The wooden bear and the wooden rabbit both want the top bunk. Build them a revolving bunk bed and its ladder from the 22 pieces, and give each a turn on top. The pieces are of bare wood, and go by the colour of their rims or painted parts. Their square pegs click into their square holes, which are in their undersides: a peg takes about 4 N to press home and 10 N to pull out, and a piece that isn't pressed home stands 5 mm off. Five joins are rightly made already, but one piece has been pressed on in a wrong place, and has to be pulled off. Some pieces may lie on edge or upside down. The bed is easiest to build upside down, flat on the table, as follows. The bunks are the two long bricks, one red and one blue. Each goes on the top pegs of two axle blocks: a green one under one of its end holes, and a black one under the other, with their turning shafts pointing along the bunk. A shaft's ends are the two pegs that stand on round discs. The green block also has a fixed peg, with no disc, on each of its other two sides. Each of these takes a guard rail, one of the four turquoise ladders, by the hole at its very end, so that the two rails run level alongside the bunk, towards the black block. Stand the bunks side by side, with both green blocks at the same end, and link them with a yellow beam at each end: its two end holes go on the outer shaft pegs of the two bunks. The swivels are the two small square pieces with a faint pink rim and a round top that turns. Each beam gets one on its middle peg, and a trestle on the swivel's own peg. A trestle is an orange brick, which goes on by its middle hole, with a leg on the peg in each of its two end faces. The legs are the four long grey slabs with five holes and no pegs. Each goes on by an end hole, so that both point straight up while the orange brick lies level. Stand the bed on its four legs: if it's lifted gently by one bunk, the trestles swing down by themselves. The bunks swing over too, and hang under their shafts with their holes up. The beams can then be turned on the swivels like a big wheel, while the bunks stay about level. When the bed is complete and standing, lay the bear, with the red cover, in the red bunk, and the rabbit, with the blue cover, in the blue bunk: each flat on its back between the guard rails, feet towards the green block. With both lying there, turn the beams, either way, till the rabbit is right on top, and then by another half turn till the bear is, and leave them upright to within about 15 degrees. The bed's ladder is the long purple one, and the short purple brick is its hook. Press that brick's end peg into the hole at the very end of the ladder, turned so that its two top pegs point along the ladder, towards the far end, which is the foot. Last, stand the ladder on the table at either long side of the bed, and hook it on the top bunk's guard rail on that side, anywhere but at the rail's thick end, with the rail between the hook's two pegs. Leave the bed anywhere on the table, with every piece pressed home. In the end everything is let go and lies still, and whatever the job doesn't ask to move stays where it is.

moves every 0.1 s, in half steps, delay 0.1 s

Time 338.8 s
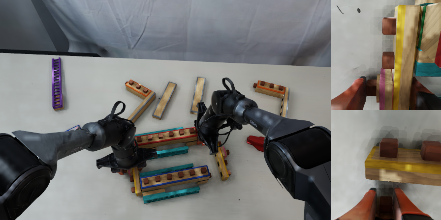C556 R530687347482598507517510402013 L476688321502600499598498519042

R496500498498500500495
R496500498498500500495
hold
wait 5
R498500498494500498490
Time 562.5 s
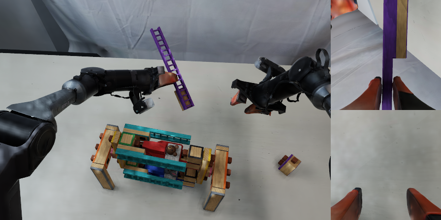C556 R561657356462589526583545467045 L509646373590533530458585533010

R590508450469572531500
R582508446471572531500
R577508444472570533500
R569506443472570533500
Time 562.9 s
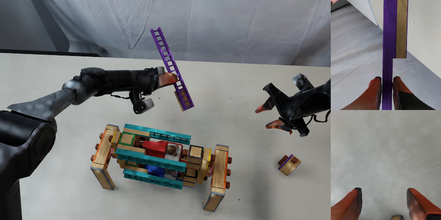C556 R575660348459587527559547434045 L509646373590533529458585533010

R565506441472570535500
R557506439474570535500
R553506439476570535500
R547506440476570537500
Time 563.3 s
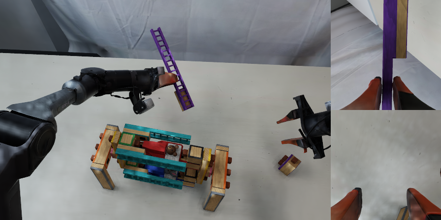C556 R587663337456585530520541411045 L509646373590533529458585533010

R543504442478570539500
R537504442478570539500
R533506444478570541500
R528506447480568541500
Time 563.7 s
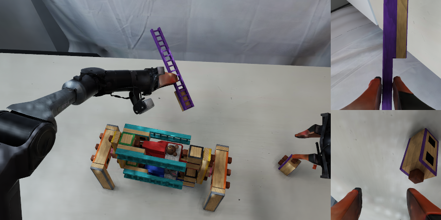C556 R594665327452580536477528407045 L509646373590533529458585533010

R524508449482566541500
R516508457486560537500
R512510463488554535500
R509516472491544528500
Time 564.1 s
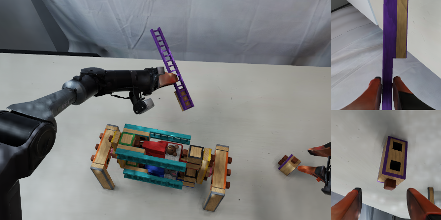C556 R598668318451575545442510419045 L509646373590533529458585533010

R509524478493538522500
R505534488495526514500
R504542496496516508500
R498538506498508504500
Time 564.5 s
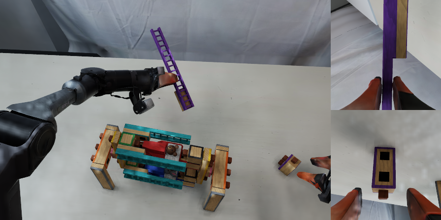C556 R599672314451571550428500431045 L509646373590533529458585533010

R495530512
R494518510
R496510506
R498504502
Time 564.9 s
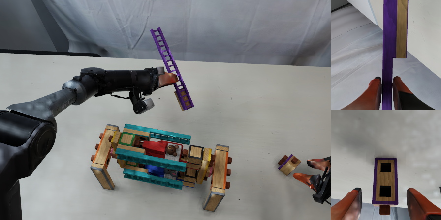C556 R599676315452571551427500432045 L509646373590533529458585533010

R498504502
R498504500
hold
hold
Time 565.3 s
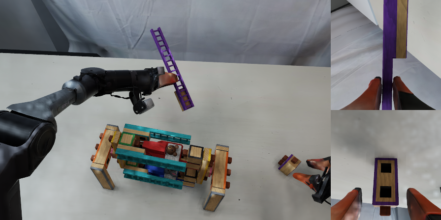C556 R598677315452571551426499432045 L509646373590533529458585533010

hold
hold
hold
hold
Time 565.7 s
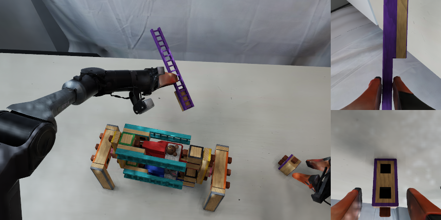C556 R598677315452571552426499433045 L509646373590533529458585533010

R492512510
R485520517500502502500
R481524521
R487518517
R491516514
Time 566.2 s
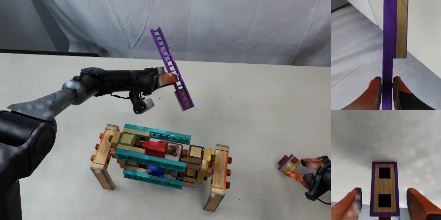C556 R596680317452571552425498434045 L509646373590533529458585533010

R491514512
R490512510
R490512510
R492512508
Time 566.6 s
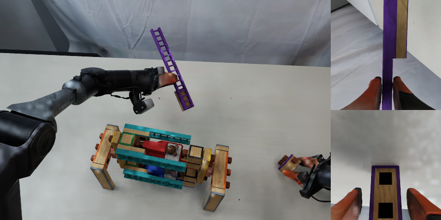C556 R594683319452571552425498434045 L509646373590533529458585533010

R494510508502502500500
R494510506
R496506504
R498502502
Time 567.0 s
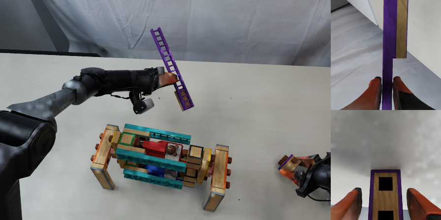C556 R593684320452570553424498435045 L509646373590533529458585533010

hold
R498498500
R498498500500498500460
R498498500500498500460
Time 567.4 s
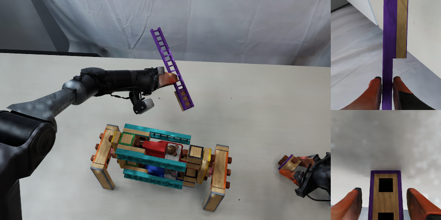C556 R593684321453570553424498435038 L509646373590533529458585533010

R498498500500498500469
R500498500500498500469
R500498500500498500469
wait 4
R500480502 L528482501500498496491
R500464502 L558466503500494492491
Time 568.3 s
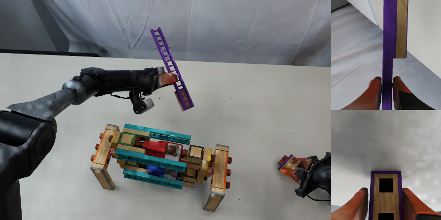C556 R593684320452571552425498434031 L509646373590532529459585533010

R491442522504502502490 L598442499499488486491
R480426545508504504490 L624426496499484480491
R459416574514504507490 L633418486495484476491
R444412591517506511490 L631416478493482474491
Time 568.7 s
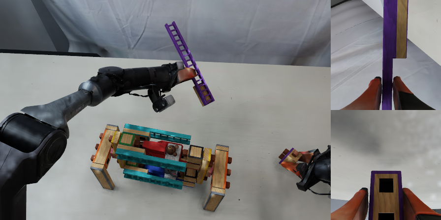C556 R591677324452570553425499434031 L525638372591526533463587532010

R428410597519506515490 L619426470489484476491
R420408598521508519490 L607438467487484479491
R418410588519506521490 L585452470485488481491
R418412580519506521490 L569464473485490485491
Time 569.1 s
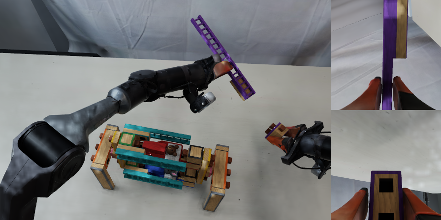C556 R578663340447561560424499435031 L547625365591515539474593526010

R427422563517504519490 L545482482487492489491
R436430551515504517490 L530496491490492492491
R452444538511504516490 L514510501494494494491
R461450532509506514490 L504518508
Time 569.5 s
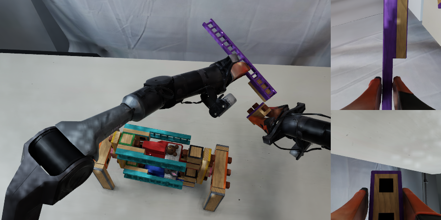C556 R565654349442552563425495434031 L553623362591512541478596520010

R481464521506506508490 L500516508
R495474514506506504490 L500512504
R503482512506506502490 L502506502
R504484510506506500490
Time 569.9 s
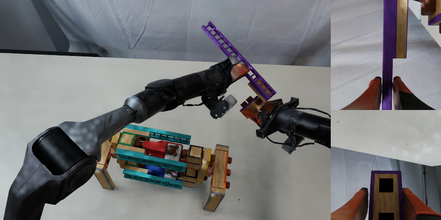C556 R562651350440549564425493434031 L552625362590512542478596519010

R506484510504504500490
R506486508504504500490
R504488506
R502492504
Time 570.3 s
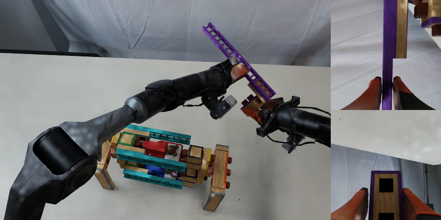C556 R562650351441548565424494435031 L553626363590512542478596519010

R502496504 L500496500
L500496500
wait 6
L500500496
L500502494
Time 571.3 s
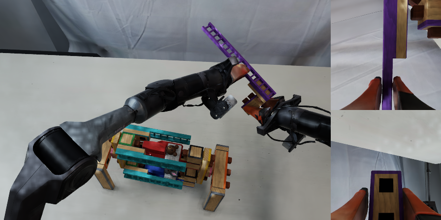C556 R563649351442548566424495436031 L553626363590512542478596519010

L500504494
L500508494
L500510494
L500510492
